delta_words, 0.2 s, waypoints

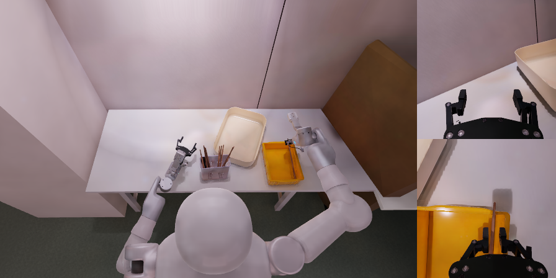R 446 1079 674, 9 88 46, 98 -16 11, 16. L -106 1068 666, 39 -8 92, 90 26 -36, 69. Camera 1206, 0 84 54, 100 0 0

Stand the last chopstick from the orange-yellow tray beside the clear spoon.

R right 1 down 11 away 4 tipaway 0 close 1
